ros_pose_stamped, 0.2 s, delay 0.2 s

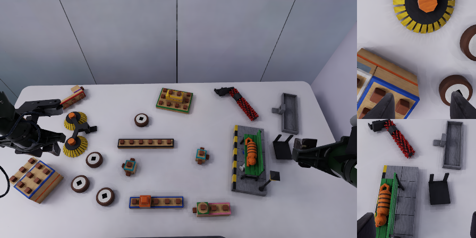R 208 -328 285, 70 -6 -72, -10 -100 -1, 77. L 284 331 124, 2 -7 -100, 3 -100 7, 47. Camera 2 -33 704, 55 -1 -83, -2 -100 0
right_pose: {position: {x: 0.2084, y: -0.3283, z: 0.2852}, orientation: {x: 0.925, y: -0.048, z: 0.377, w: 0.013}}
right_gripper: {position: 0.0769}
left_pose: {position: {x: 0.2840, y: 0.3314, z: 0.1236}, orientation: {x: 0.999, y: 0.015, z: 0.010, w: 0.034}}
left_gripper: {position: 0.0466}

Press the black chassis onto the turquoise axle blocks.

right_pose: {position: {x: 0.2085, y: -0.3286, z: 0.2854}, orientation: {x: 0.925, y: -0.048, z: 0.377, w: 0.013}}
right_gripper: {position: 0.0778}
left_pose: {position: {x: 0.3121, y: 0.2895, z: 0.1190}, orientation: {x: 0.979, y: 0.192, z: 0.000, w: 0.070}}
left_gripper: {position: 0.0457}
